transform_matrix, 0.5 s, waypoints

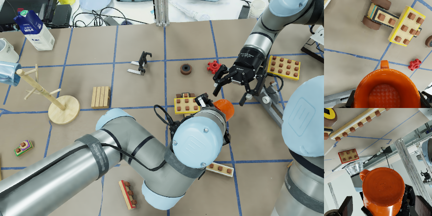R 459 -193 227, -81 53 -26, -59 -71 38, 86. L 415 -156 224, 49 -31 -81, 83 44 33, 77. Camera 177 -20 802, 42 4 -91, -2 -100 -5
right matrix: -0.022 -0.592 -0.806 0.459 -0.459 -0.710 0.534 -0.193 -0.888 0.381 -0.256 0.227; gripper: 0.086
left matrix: -0.256 0.833 0.491 0.415 0.839 0.444 -0.314 -0.156 -0.480 0.331 -0.812 0.224; gripper: 0.077

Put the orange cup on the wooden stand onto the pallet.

right matrix: -0.024 -0.591 -0.806 0.461 -0.458 -0.711 0.534 -0.195 -0.889 0.382 -0.254 0.227
left matrix: -0.255 0.833 0.491 0.385 0.840 0.443 -0.314 -0.136 -0.479 0.332 -0.812 0.304; gripper: 0.037
